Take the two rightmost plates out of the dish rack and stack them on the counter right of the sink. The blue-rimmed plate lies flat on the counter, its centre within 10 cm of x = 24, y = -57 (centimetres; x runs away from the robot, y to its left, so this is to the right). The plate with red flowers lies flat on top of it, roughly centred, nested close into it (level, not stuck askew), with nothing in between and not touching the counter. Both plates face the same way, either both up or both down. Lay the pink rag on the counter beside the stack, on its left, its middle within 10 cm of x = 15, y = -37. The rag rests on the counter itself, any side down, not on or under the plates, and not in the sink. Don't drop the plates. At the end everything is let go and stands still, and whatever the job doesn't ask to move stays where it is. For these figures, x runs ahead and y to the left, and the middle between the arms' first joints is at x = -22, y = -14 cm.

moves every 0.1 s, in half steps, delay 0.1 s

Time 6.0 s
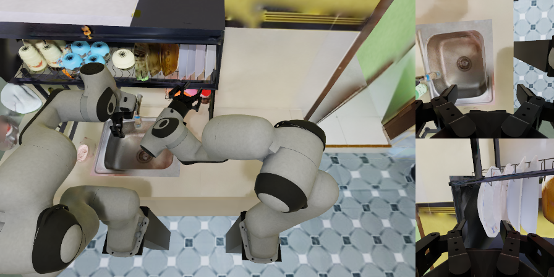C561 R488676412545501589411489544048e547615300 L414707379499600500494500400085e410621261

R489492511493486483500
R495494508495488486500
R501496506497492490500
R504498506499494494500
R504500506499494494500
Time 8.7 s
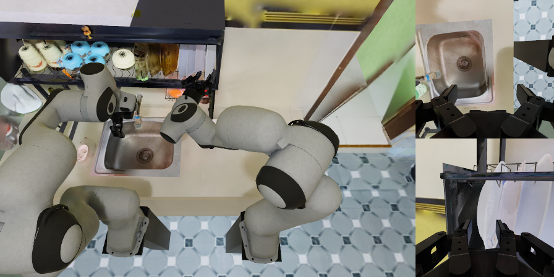C561 R500675429539501592408500539036e551614301 L414707379499600500494500400085e410621261

R505502538502500506487
R503504540501500506487
R501506538501500506490
R499508536501500506500
R494508529501500506500
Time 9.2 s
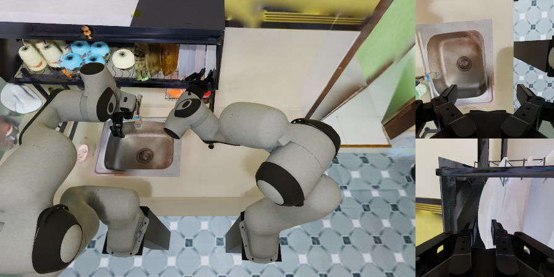C561 R503675433539500592408500539023e551614302 L414707379499600500494500400085e410621261

R492508521501500506500
R491508517501500506477
R491506515502502506477
R491506515502502506481
R495504512502502506490
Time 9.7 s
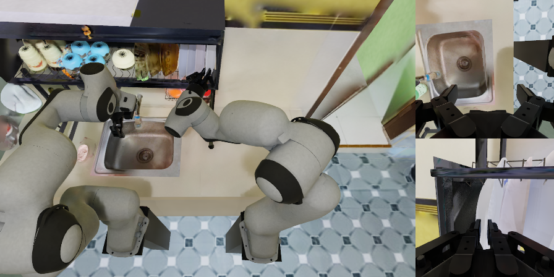C561 R502675434538501593407500538008e551614303 L414707379499600500494500400085e410621261

R501506510502504504500
R501506510
R501506510
R501506510
R501506510
R501506510
R501506510
R501496510
R501486510
R501476510
R501466510
R501458508
R501452506
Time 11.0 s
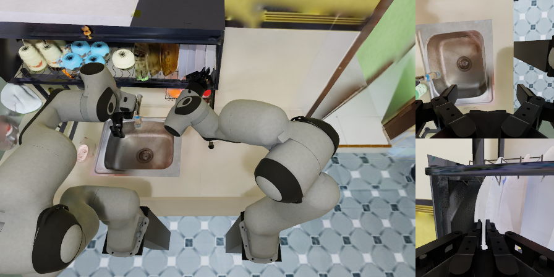C561 R502674436538501593407498538005e551614303 L414707379499600500494500400085e410621261

R502444498
R503436490
R508428481
R512422475
R512436477
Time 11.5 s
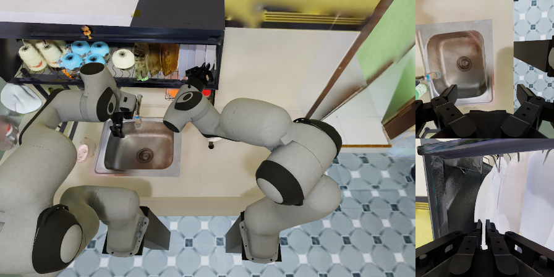C561 R502668436538501593407498538005e552614301 L414707379499600500494500400085e410621261

R510452479
R509468483
R507478485
R507482487
R509482487
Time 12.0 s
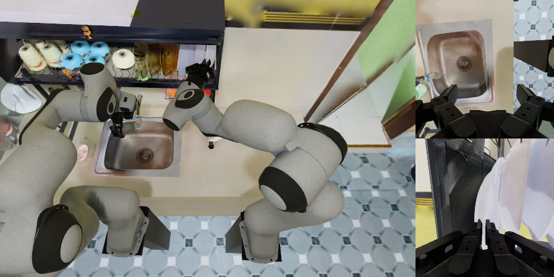C561 R502664435538501593408497538005e553613298 L414707379499600500494500400085e410621261

R507480487
R505484490
R503490492
R502498496
hold
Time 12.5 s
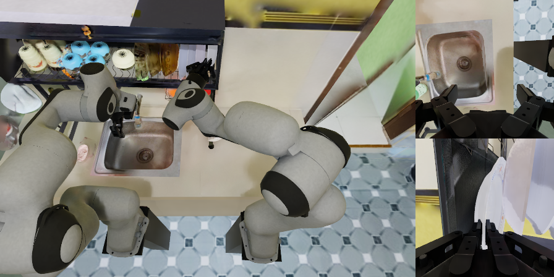C561 R503661433539501592408498539005e553613296 L414707379499600500494500400085e410621261

R498504500
R496504502
R496502502
R496502502
R496502502
R496500502
R496500502
R496502502
R496500502
R496500502
R496500502
R496500502
R496500502
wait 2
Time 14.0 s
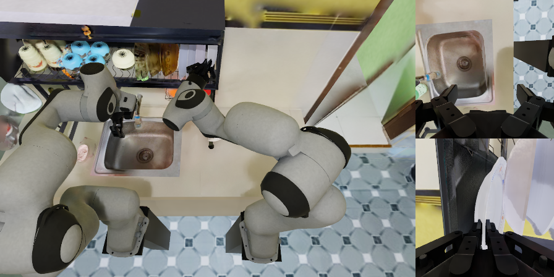C561 R503662433539501592408498539005e553613295 L414707379499600500494500400085e410621261

hold
hold
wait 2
R502500476
R500500452
R500500430
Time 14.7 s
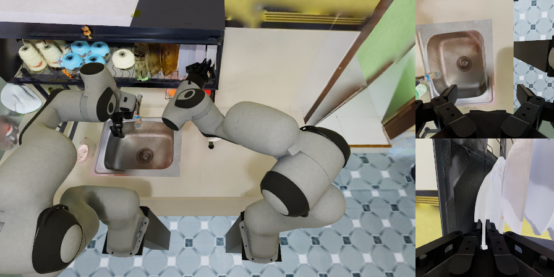C561 R502662433539502592408497539005e554613294 L414707379499600500494500400085e410621261

R505498411
R508494401
R509492397
R509490391
R508490385
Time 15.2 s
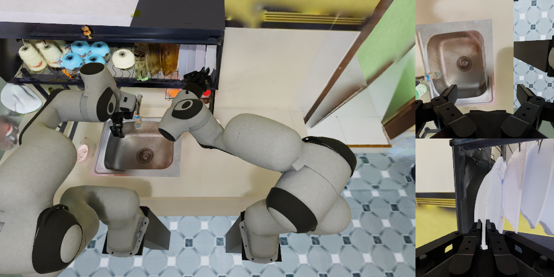C561 R501663420539503592408497539005e556613286 L414707379499600500494500400085e410621261

R508490379
R510490403
R511490411
R513490415
R512492405
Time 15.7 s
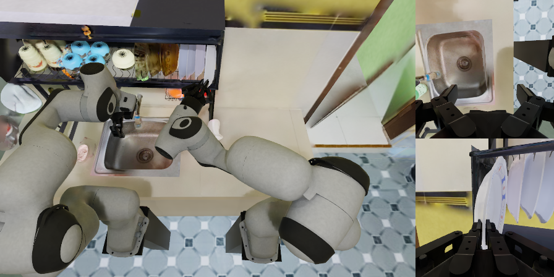C561 R500663404539503592408496539005e560614274 L414707379499600500494500400085e410621261

R511492395
R512490387504500496496
R518488410503502494496
R521488416503502494496
R523490422503502494496
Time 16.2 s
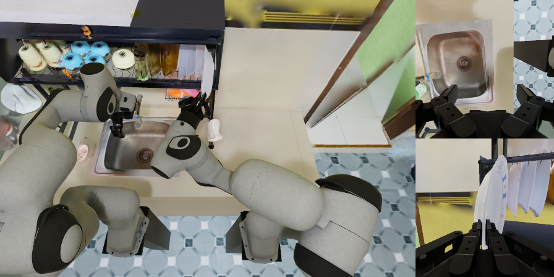C561 R497663388537503593407496538005e565616265 L414707379499600500494500400085e410621261

R527494419506504496496
R529498415506506498496
R539508418508508501496
R548518424510510505496
R561528439513514511496
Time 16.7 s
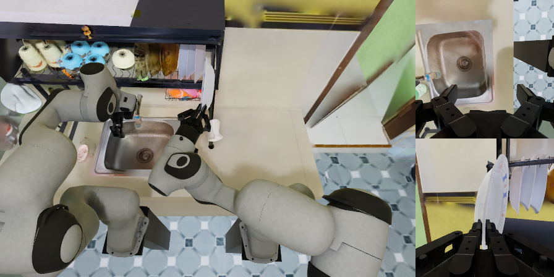C561 R498664376539504592408495539005e569618259 L414707379499600500494500400085e410621261

R570538450517516517496
R575544464520518520496
R576548472520518520496
R577548479520520522496
R575548488522522524496
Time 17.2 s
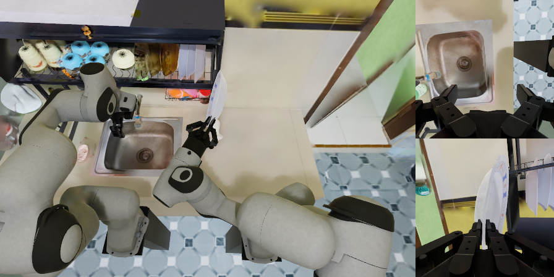C561 R508674368548503588414480547005e570620256 L414707379499600500494500400085e410621261

R574548498522522526496
R573550508522524526496
R572552516522524528496
R572552520522526528496
R570552520522526528496
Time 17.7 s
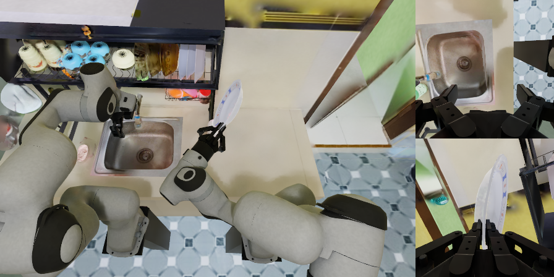C561 R519684369558504582426459554005e566619258 L414707379499600500494500400085e410621261

R568552520522526528496
R568552520522526526496
R566552519522526526496
R568552518522526526496
R566554517522526526496
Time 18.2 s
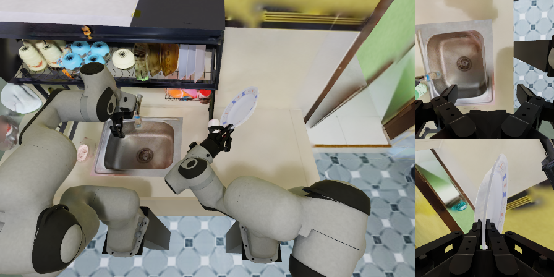C561 R529694374568508573444440558005e558617265 L414707379499600500494500400085e410621261

R566554517522524526496
R563554515520524526496
R564554517520522524496
R562556517518520525496
R562558519518520525496
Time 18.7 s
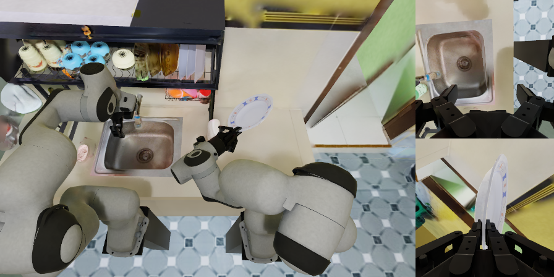C561 R538704377576512564465425556005e553615274 L414707379499600500494500400085e410621261

R560562521516518527496
R560564523516516525496
R560564525516514525496
R562562527516512523496
R562564525516510521496
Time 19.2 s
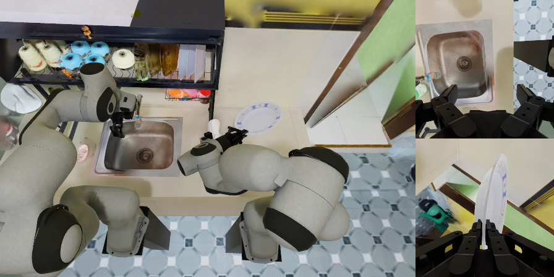C561 R547715380580521556485416552005e551614284 L414707379499600500494500400085e410621261

R562564523516510519496
R562566521516508519496
R560568521514508519496
R560568519514508519496
R564574519514510521496
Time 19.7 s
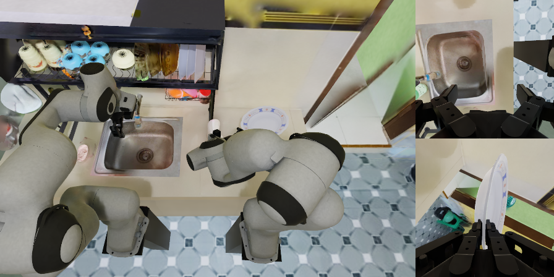C561 R556726384581527552501411546005e551614295 L414707379499600500494500400085e410621261

R568578520514510523496
R570584520516510525496
R557566513512508519496
R553564510509508517496
R549562510511506517496
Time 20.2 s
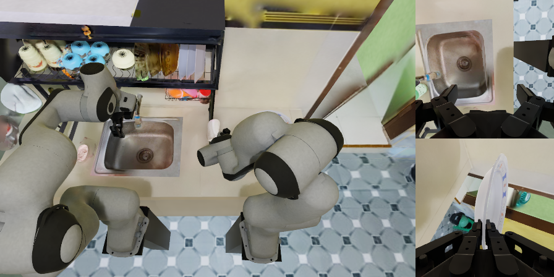C561 R565739387580535548516409538005e553615307 L414707379499600500494500400085e410621261

R547564512511506517496
R549570514512506519496
R547576512509506517496
R545578510509506517496
R541582509507506515496
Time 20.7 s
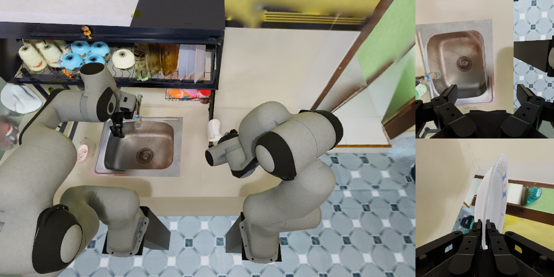C561 R573750389578539548527409530005e556618318 L414707379499600500494500400085e410621261

R537584507505504514496
R533586505505502512496
R530588503505502512496
R528588502505500508496
R528586500504500506496
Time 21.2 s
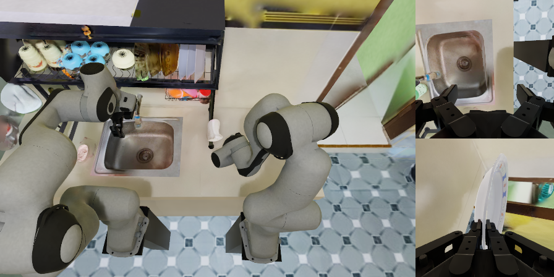C561 R577764391576544548535410527005e560624332 L414707379499600500494500400085e410621261

R526586500
R524584498504498500496
R520584496
R518584496504494496496
R516584495504494496496
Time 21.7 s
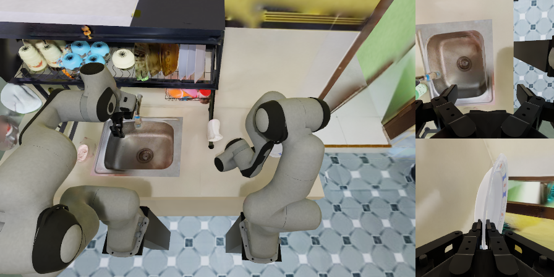C561 R579777391575546548538411526005e562633345 L414707379499600500494500400085e410621261

R514584495504492496496
R512582495503492494496
R512582495503492494496
R512580495503492494496
R512580495504492496496
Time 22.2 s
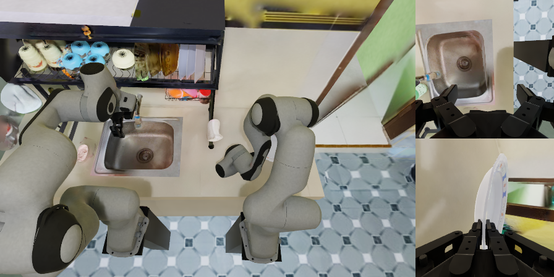C561 R581794390573546550537411528005e563648358 L414707379499600500494500400085e410621261

R514580495504492496496
R514576495505492494496e473582542
R514556495505494494496e474564530
R512548495505494494496
R510540497506494496496
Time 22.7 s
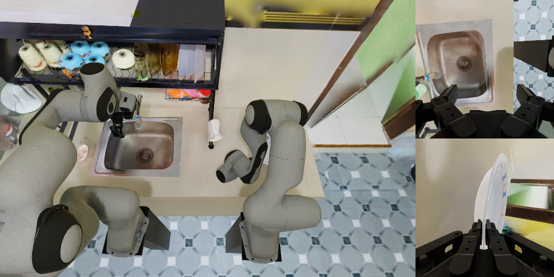C561 R582807390573546551536411528005e561661365 L414707379499600500494500400085e410621261

R510534499506492496496
R512528497504492496496
R512522495504494496496
R512518495504494496496
R510512495506494496496
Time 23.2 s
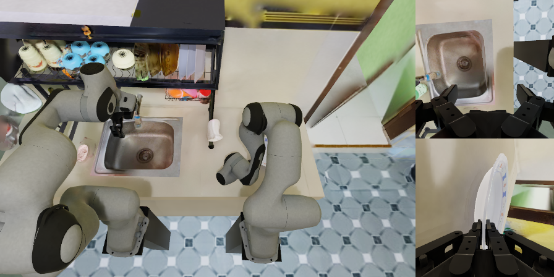C561 R582813390572546551536411529005e560667368 L414707379499600500494500400085e410621261

R510512497506494496496
R508512495504494496496
R508512495504494496496
R507510493504494496496
R507508493504494498496
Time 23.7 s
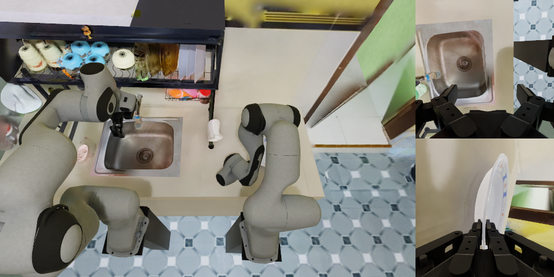C561 R582815390573545552535411528005e560670368 L414707379499600500494500400085e410621261

R507506491
R507506491
R507504491
R507504491
R505504492
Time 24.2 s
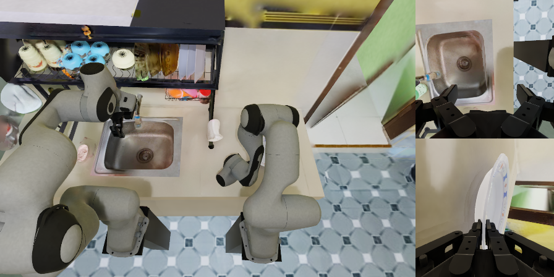C561 R582816390572544553534410527005e559671369 L414707379499600500494500400085e410621261

R503502492
R501500494
R501498494
R500498496
R500498496
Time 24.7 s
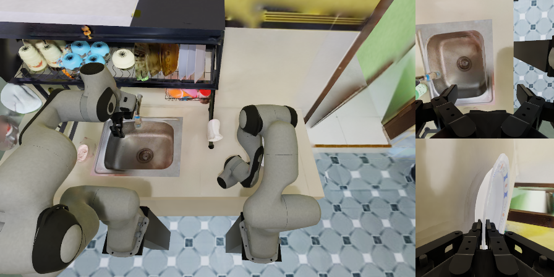C561 R583816389572543555533410527005e558672369 L414707379499600500494500400085e410621261

R500498496
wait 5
R500498500498502500535
R500498500498502500535
R500498500498502500533
R500498502498502500525
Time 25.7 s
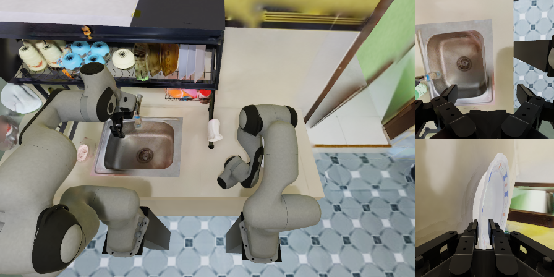C561 R583816389572543555533410527020e558672369 L414707379499600500494500400085e410621261

R500498502498502500516
R500498500498502500508
hold
R500502496
R500504496
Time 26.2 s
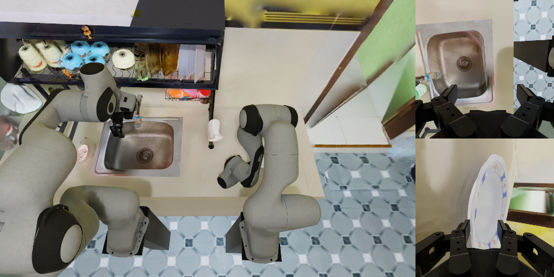C561 R583816390572543555533410527040e558671369 L414707379499600500494500400085e410621261

R500504498
R500504498
hold
hold
R485498491
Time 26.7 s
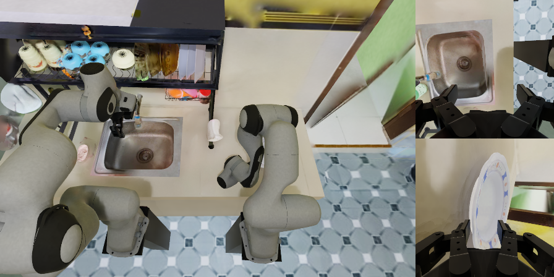C561 R583816389572544554534410528040e558671369 L414707379499600500494500400085e410621261

R470492478
R455484470
R449476466
R444440475499492488500
R441404485498486478500
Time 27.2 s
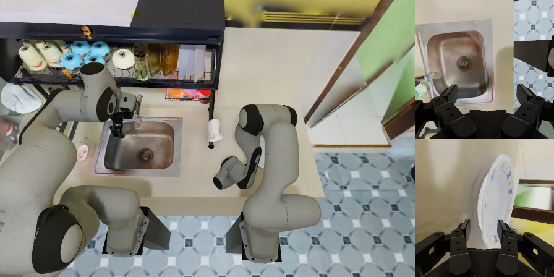C561 R577816384572546551536411529040e557669368 L414707379499600500494500400085e410621261

R437370495495480468500
R438348503493476464500
R441336509491474463500
R443330509491474463500e443376417
R447330509491474463500e450376406
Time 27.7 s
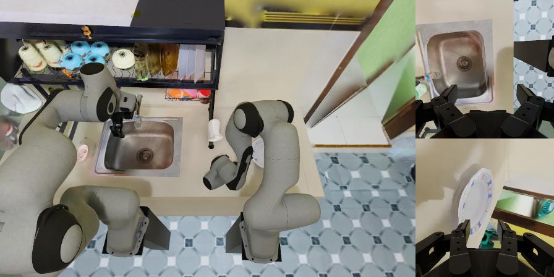C561 R565796383574539554518410539040e550656361 L414707379499600500494500400085e410621261

R447330509491474463500
R444330507493474460500
R444330507493476460500
R444332505491476461500
R444332505491476463500
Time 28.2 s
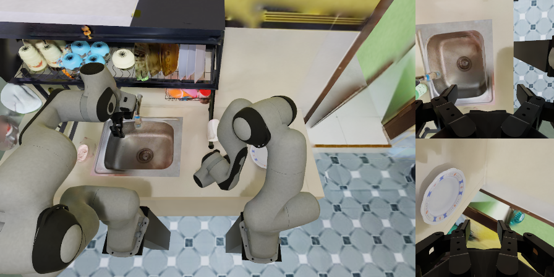C561 R553765385574528561491414550040e544635342 L414707379499600500494500400085e410621261

R442334507491476463500
R441334509491476461500
R433338512491476461500
R427342514491476461500
R421348519490476459500
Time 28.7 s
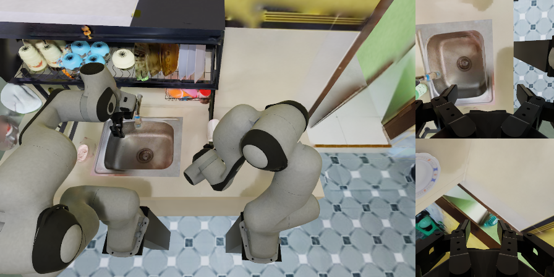C561 R542741387571519568468423556040e545622323 L414707379499600500494500400085e410621261

R415354521488476459500
R408362528488476459500
R402370532486478459500
R395378537487478461500
R391386541487478461500
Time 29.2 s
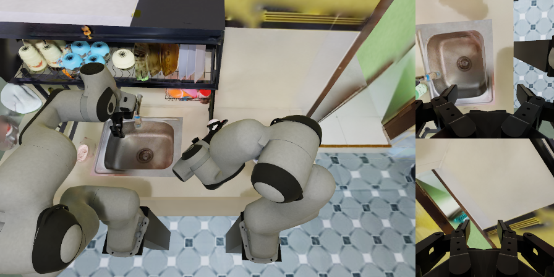C561 R526716393563509577441441556040e546615304 L414707379499600500494500400085e410621261

R386392548486476459500
R380394554486474459500
R378398556486474459505
R376400557485474459505
R374402557485474459500
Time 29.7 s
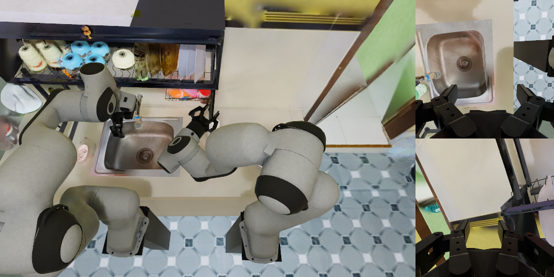C561 R505695402554503584420468552045e547614299 L414707379499600500494500400085e410621261

R372402557485474461500
R372402557485474461500
R373404559485474461500
R405436544490480473500
R440468529495488484500
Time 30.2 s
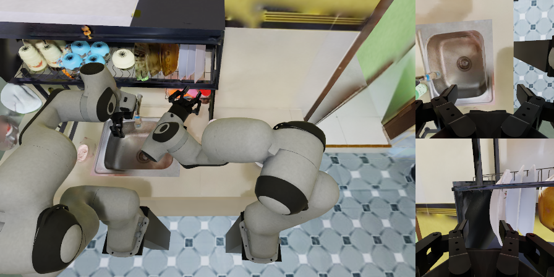C561 R485676411542502591409495542045e547615299 L414707379499600500494500400085e410621261

R465496519499494492500
R477506514502494496500
R479506512
R481502512
R485502509
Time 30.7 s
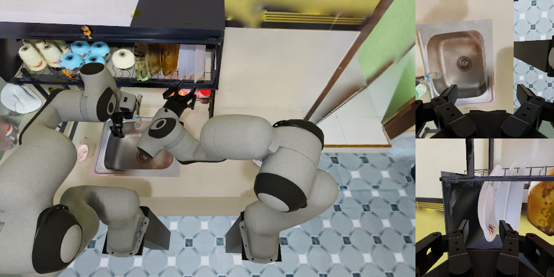C561 R482675413539502592408499539045e546615301 L414707379499600500494500400085e410621261

R491500507
R496500502
hold
R502498498
R504496498
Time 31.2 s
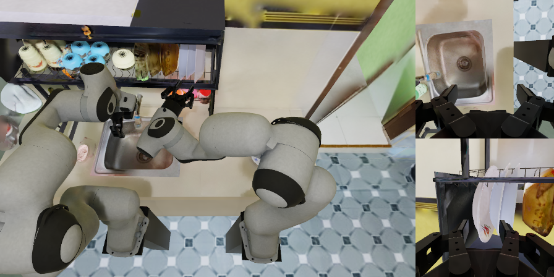C561 R480676414538501592408499538045e546615303 L414707379499600500494500400085e410621261

R504496498
R504498498
hold
hold
hold
